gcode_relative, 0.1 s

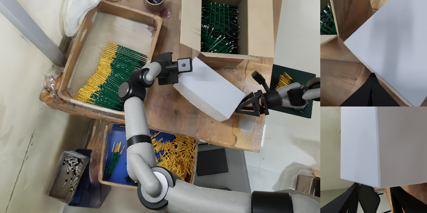R 324 53 127, -7 89 -46, 39 -40 -83, 40. L 487 235 144, 10 -77 -63, -98 5 -22, 0. Camera 242 398 940, 15 -8 -98, -14 -99 6

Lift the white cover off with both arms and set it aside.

T1 G91 G1 X-8.4 Y-17.1 Z0.6 A0.0 B0.3 C1.1 S40.3
T2 G91 G1 X-12.1 Y-13.0 Z-0.8 A0.3 B0.0 C1.1 S0.0
